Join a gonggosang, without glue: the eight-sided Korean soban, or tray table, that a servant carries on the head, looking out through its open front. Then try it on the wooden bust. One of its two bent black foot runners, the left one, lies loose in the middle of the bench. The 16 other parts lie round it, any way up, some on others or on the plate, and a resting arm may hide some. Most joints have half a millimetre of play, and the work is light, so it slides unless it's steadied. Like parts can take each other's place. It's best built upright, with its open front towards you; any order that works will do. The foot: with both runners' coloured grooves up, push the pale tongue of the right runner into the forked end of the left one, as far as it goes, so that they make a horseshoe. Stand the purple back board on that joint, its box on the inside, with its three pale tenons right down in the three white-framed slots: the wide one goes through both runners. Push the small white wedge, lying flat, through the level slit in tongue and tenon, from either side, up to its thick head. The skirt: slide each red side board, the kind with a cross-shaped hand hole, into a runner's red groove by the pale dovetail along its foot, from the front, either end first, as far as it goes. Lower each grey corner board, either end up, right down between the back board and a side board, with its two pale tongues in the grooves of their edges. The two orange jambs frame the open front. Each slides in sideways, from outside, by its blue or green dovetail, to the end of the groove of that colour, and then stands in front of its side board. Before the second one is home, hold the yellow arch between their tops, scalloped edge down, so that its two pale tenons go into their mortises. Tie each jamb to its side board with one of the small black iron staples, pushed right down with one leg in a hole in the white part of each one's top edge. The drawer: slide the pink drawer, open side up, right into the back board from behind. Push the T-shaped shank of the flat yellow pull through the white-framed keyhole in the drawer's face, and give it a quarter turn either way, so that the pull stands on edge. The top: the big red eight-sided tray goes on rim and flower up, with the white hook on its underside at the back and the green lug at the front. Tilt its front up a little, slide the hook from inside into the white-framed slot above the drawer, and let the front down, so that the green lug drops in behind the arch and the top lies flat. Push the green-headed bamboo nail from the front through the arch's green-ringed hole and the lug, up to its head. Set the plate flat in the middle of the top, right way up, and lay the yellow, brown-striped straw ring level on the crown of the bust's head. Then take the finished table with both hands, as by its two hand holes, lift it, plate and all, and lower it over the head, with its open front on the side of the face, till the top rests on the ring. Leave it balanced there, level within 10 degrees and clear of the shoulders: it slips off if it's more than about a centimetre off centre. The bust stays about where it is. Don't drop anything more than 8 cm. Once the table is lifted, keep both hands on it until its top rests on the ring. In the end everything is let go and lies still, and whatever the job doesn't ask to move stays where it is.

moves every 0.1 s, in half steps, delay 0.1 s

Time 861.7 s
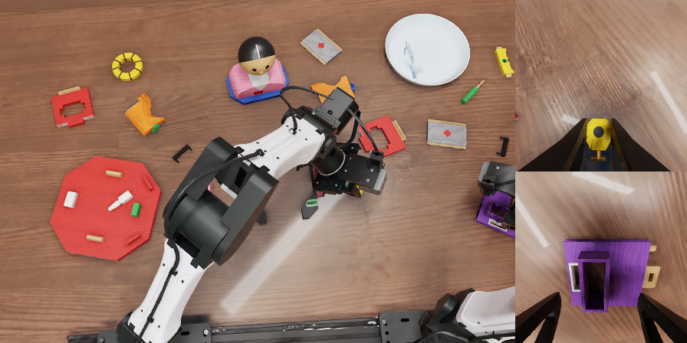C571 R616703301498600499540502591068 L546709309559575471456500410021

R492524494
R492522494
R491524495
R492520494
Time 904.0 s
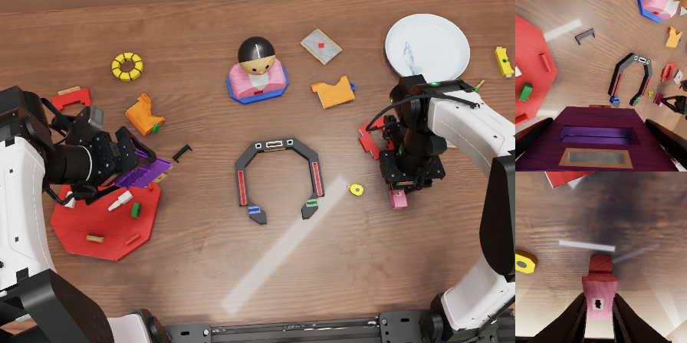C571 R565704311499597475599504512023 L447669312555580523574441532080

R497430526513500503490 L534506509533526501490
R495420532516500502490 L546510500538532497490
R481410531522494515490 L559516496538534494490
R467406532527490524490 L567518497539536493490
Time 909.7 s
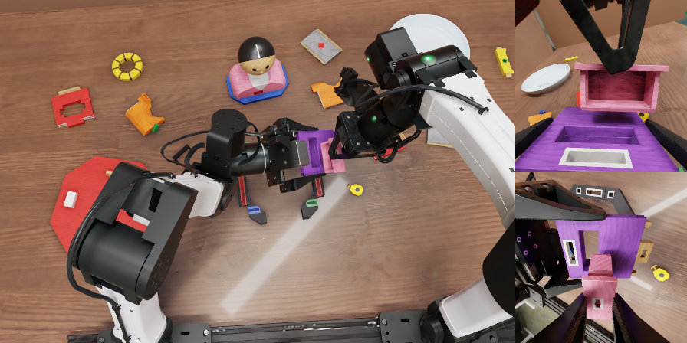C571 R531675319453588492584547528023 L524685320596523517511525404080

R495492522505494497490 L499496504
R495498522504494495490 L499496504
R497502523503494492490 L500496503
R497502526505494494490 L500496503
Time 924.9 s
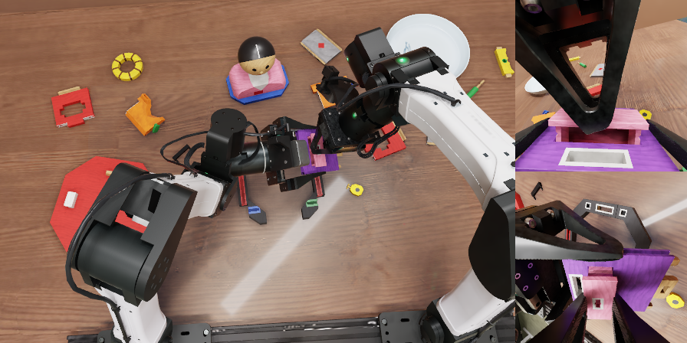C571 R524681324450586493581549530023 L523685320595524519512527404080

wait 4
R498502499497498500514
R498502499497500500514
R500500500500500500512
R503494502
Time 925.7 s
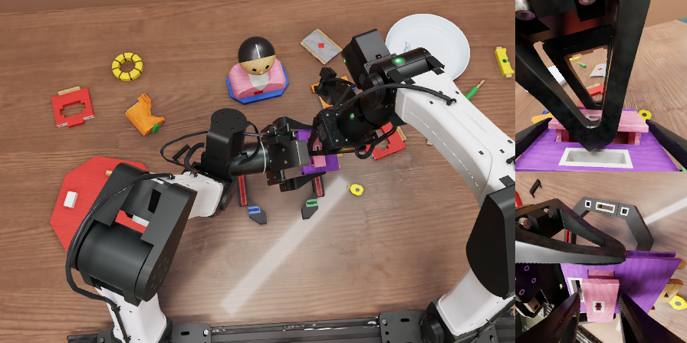C571 R524682323450586491581550530035 L523685320595523519512526404080

R505494504
R503494502
R510470513508502503500
R517448524515502504500
R514442524515500504500
R513440526516500505500
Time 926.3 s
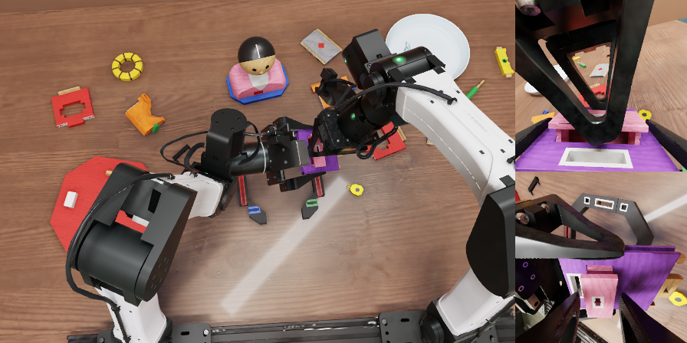C571 R524682323451587490582550529036 L523685320595523519512526404080

R509440517515498507500
R508440512513496510500
R511432512513496510500
R514428514514496508500
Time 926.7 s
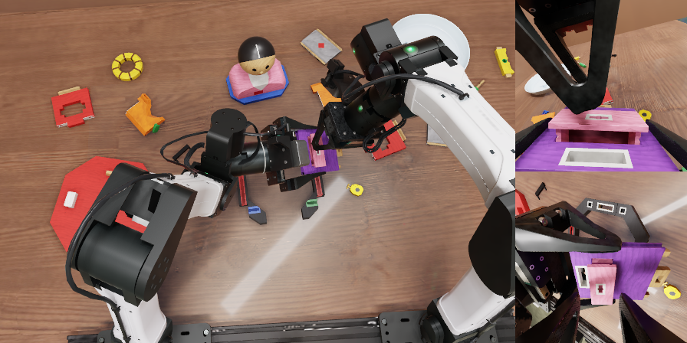C571 R526677324450586491582550529036 L523685320595523519512526404080

R519448508524492509528
R523472503531488509528
R533488493540482511513
R541502484541480510500
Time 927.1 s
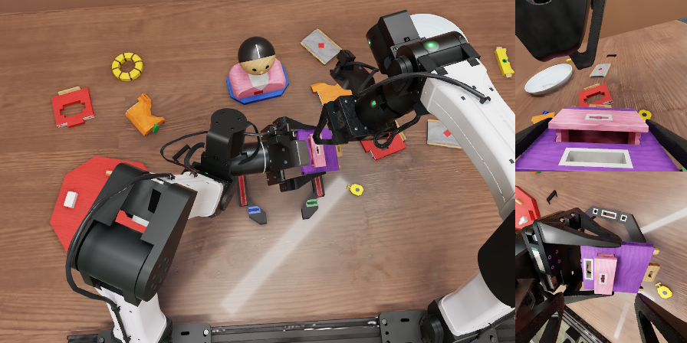C571 R529671325447585497579551535063 L523685320595523519512526404080

R546510480544476509500
R547514479547474509500
R550522476547474509500
R550528473547472509500
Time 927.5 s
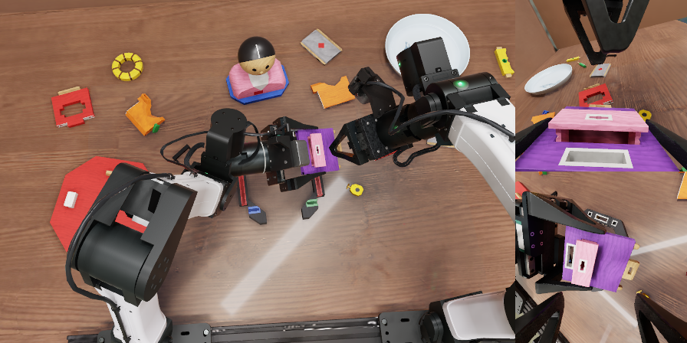C571 R535674323443581509573546550063 L523685320595523519512526404080

R549534470547472509500
R548538472548472507500
R546540470549470509500
R544540471549470509500
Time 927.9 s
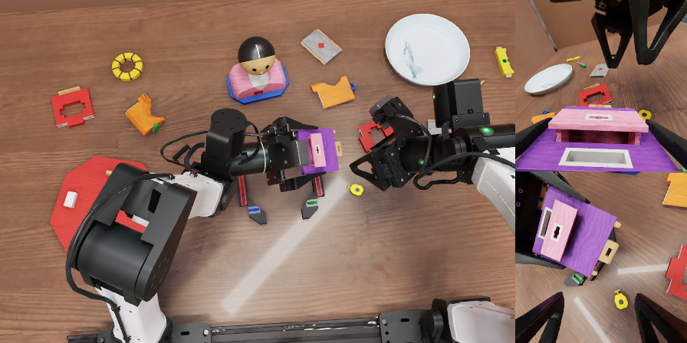C571 R545683318437574523565534568063 L523685320595523519512526404080

R539548470547468509500
R535552469544468509500
R519532477532474508500
R515528478534474509500
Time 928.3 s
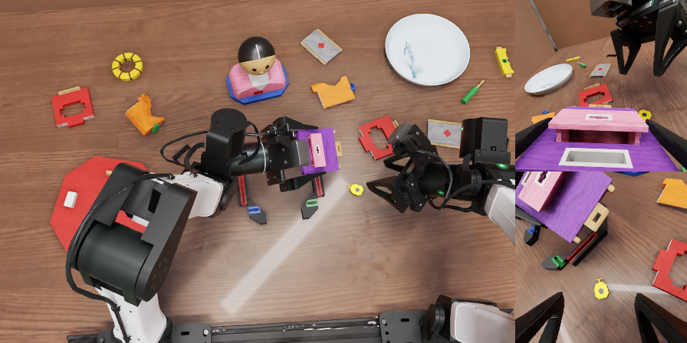C571 R553691314431566530556522580063 L523685320595523519512526404080

R516530482540476511500
R514526483531480509500
R508524481532478508500
R507518488539478508500
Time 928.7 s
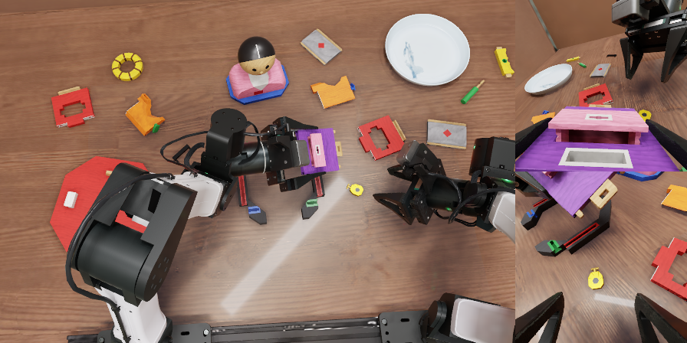C571 R556697312426558534548511587063 L523685320595523519512526404080

R506516487532482508500
R500510487528484510500
R499506494529484508500
R496510489518488506500
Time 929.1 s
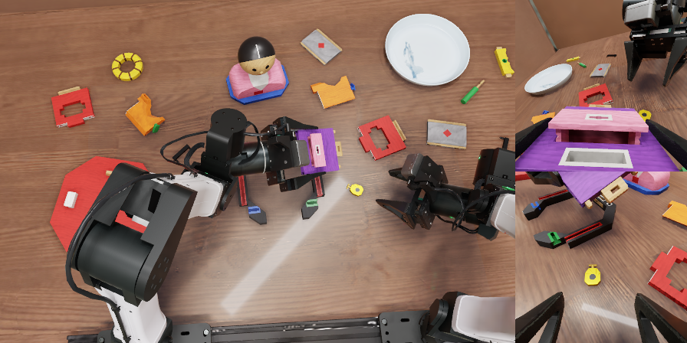C571 R558699311422551536542500591063 L523685320595523519512527404080

R494512485508492503500
R492512484502496501500
R493514487497498500500
R492516484494498501500
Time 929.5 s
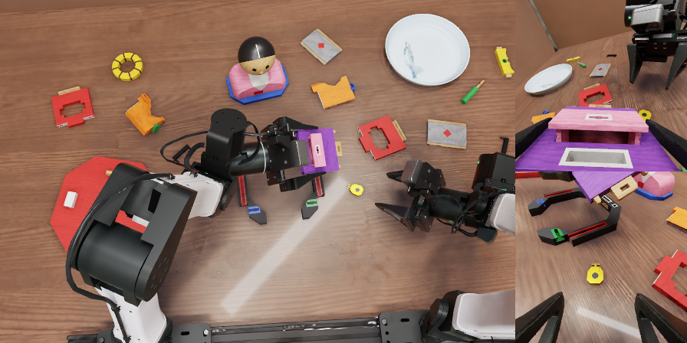C571 R557701310420548535538495592063 L523685320595523519512527404080

R494518485493500499500
R496516486493500499500
R496512489
R496510492
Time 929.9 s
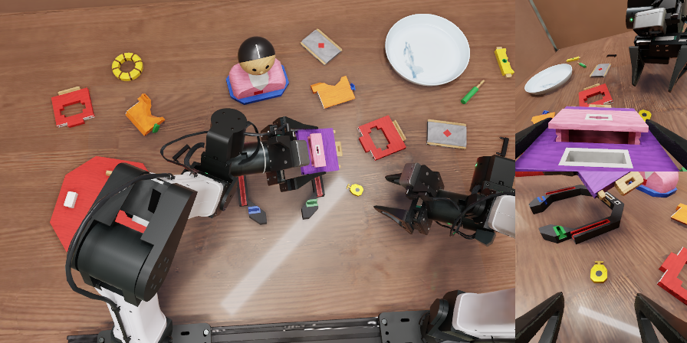C571 R557702309420549535538496592063 L523685320595523519512527404080

R496510492
R496508492
R498508493
R498506493
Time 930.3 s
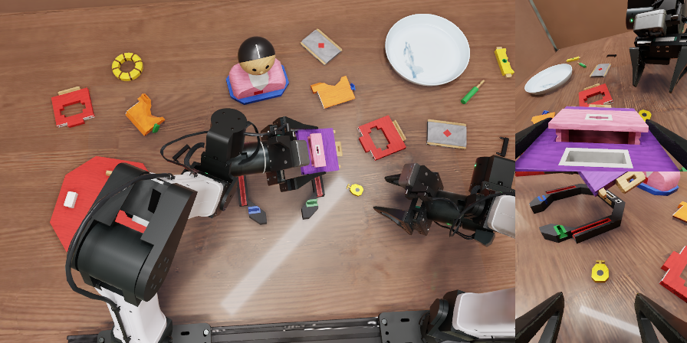C571 R557703309420549534538497593063 L523685320595523519512527404080

R498504496
hold
hold
hold
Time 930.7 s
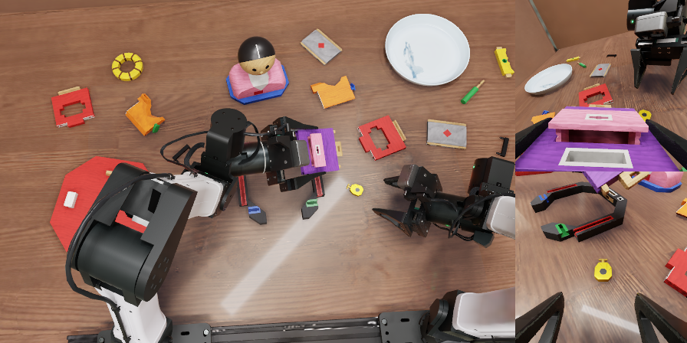C571 R556703308420549534538499592063 L523685320595523519512527404080

hold
R487510510503498500500
R475518519
R476516511
R477516507491502505500
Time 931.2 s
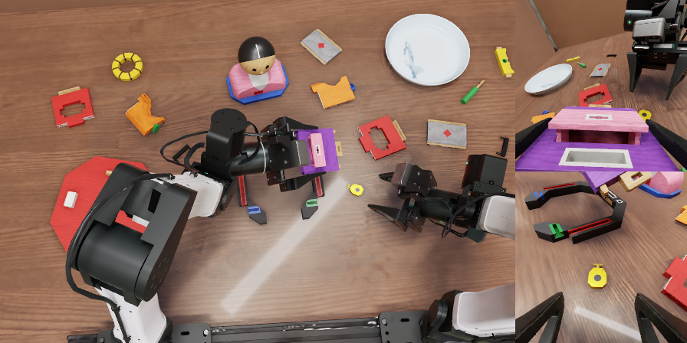C571 R554705311420549534536493593063 L523685320595523519512527404080

R478514508492504504500
R481514505492504504500
R483512502490504503500
R488512503492504501500
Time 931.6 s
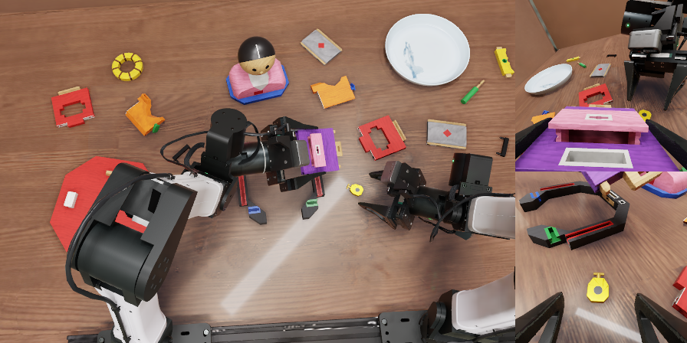C571 R550707312419548534536494593063 L523685320595523519512527404080

R488512506494504501500
R491510505494504501500
R490510503493502502500
R489510504
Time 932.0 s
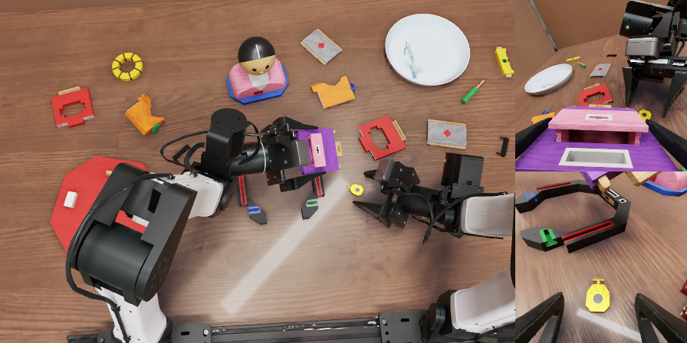C571 R548708313419548534536496593063 L523685320595523519512527404080

R492506504
R497504500
hold
hold
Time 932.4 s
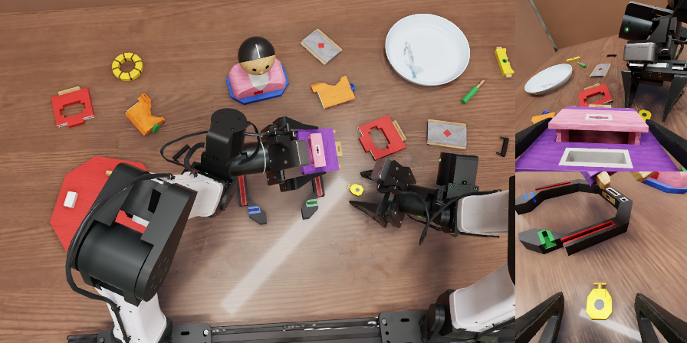C571 R547709313419548533537498593063 L523685320595523519512527404080

hold
R502500501501502498460
R502500501501502498460
R502500501498500499460
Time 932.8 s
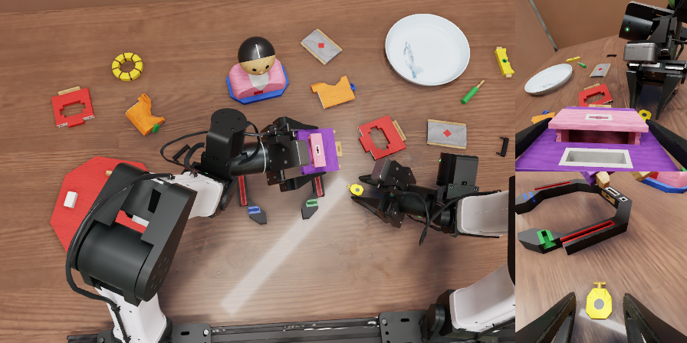C571 R547710313419548534537498593033 L523685320595523519512527404080

R500498503500500500476
R500498503501500498479
R500498503501500498479
R500498503501500498479
R502498504
R502498504
R501498506
R501498506
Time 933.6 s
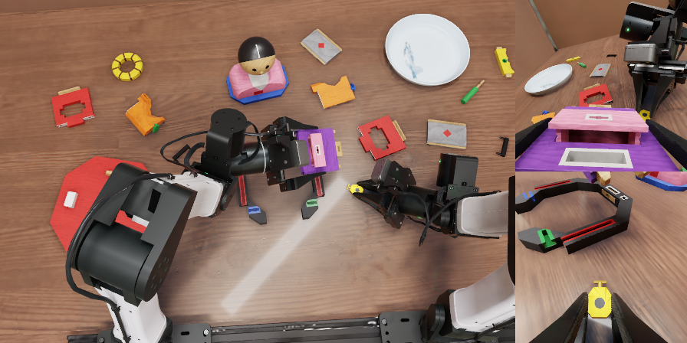C571 R547710313419548533537498593021 L523685320595523519512527404080

R500498503
R500498503
R502498504
R502498504
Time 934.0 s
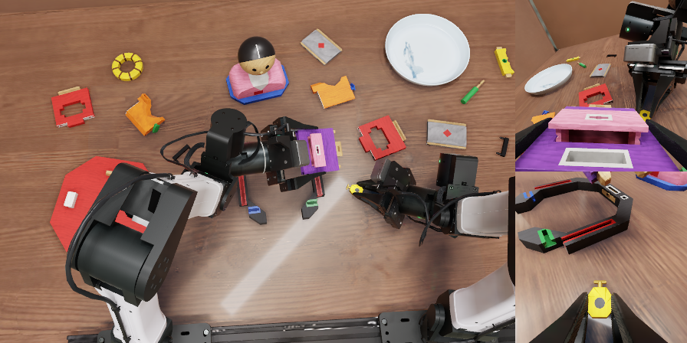C571 R547710313419549533537498593021 L523685320595523519512527404080

R502498504
R502498504
R500498503
R500498503
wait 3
R502474517507500501490 L495504493509494502490
R504448531513500500490 L488506486519488505490
R502432530512500502490 L480492484528482507490
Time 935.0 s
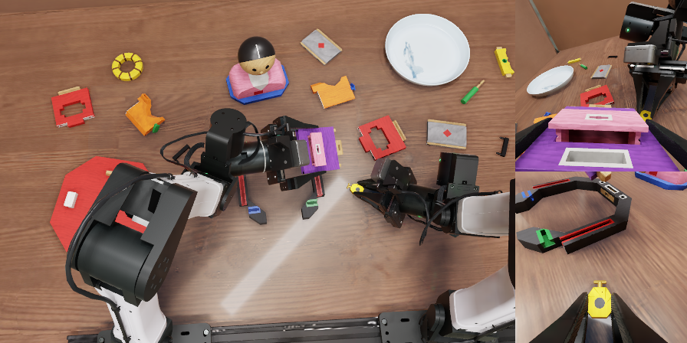C571 R547708314420550534538497593021 L523684320595522520513529405080

R499430517509498502490 L477480487534480509490
R493442502495500506490 L474456494542476508490
R488448498484504510490 L471448498544476509490
R482436496474506517490 L467448497541474510490
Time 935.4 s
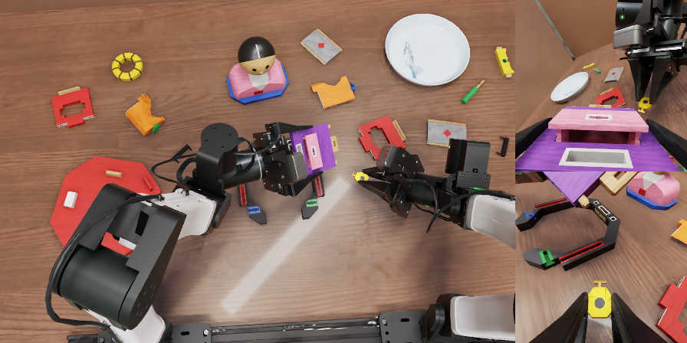C571 R547699316420550535538497592021 L521678318593518532520547414080

R478422493464508523490 L466448498540474511490
R475406493462512526490 L464446497538474510490
R474400494460514527490 L463444499540474511490
R472394490458514528490 L461446497538472510490
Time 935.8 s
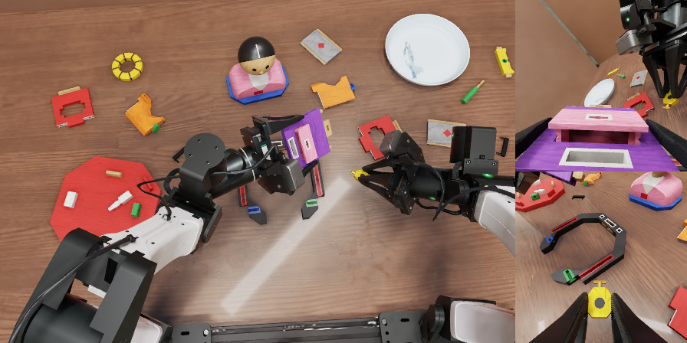C571 R545690315419551529542515590021 L517667317589511543527564428080

R470392489456514526490 L463450499538472510490
R467388489456514526490 L464450500539472508490
R466386488456514526490 L467450499542472508490
R466392488456514526490 L472462500539474508490
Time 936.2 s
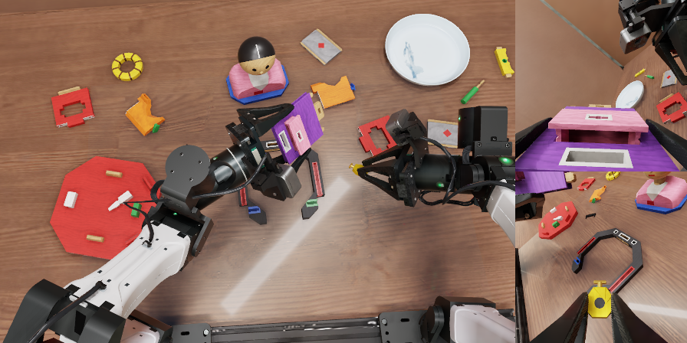C571 R541673312417550523547541578021 L512653316584499555533581452080

R466396488458514528490 L473470502537474509490
R473418492466510524490 L478492503525478507490
R471424492461510523490 L486488504522482505490
R467424494454510522490 L495480506520486503490
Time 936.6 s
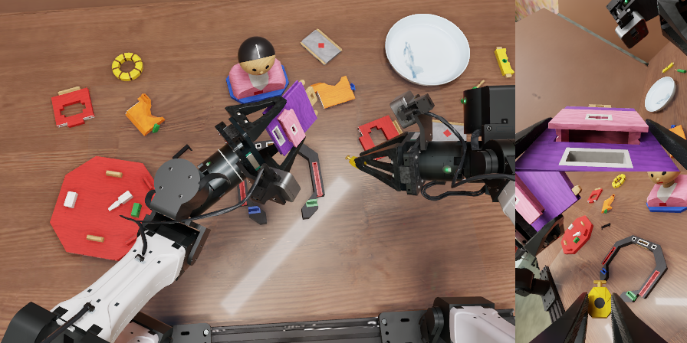C571 R538659310414548520548559565021 L510645316579488561535590473080

R463414496450512524490 L495488506513490503490
R460410499449512526490 L495496506507492501490
R467434499457510522490 L495498506503492500490
R466438501454510522490 L497500508503492500490
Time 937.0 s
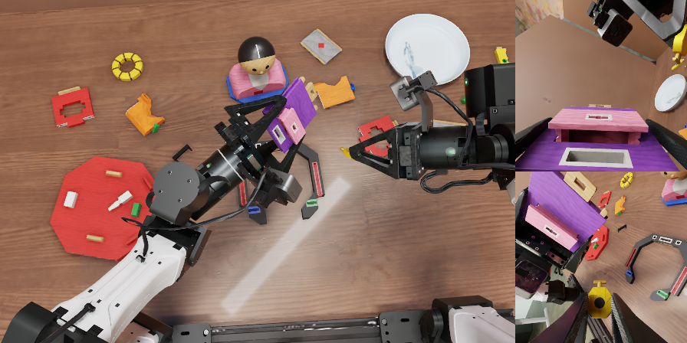C571 R533647310412544516546574549021 L510643316578484561535592480080

R463434499447512522490 L495502509500492500490
R455428505446512523490 L497502508500494500490
R453428508446512526490 L497504508
R452442513442512525490 L499504504
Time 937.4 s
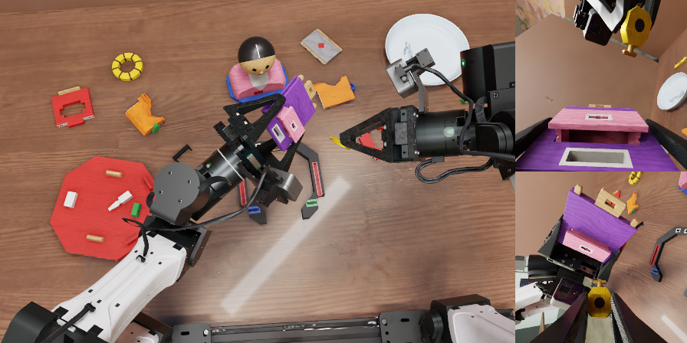C571 R528638309410541513543584533021 L510643316577484562535592481080

R450452514439514523490 L500504503
R458466515443512521490 L500506503
R464476513449510519490 L500506500
R477502510458506510490 L500506500
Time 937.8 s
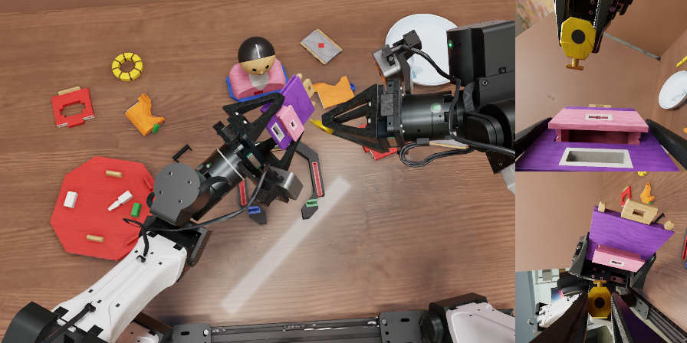C571 R521630312407534512535593509021 L509642317576483563536592482080

R485518506468502505490 L502506501
R488526506475500503490 L502506501
R491528505482500501490 L500504500
R492532504483500499490
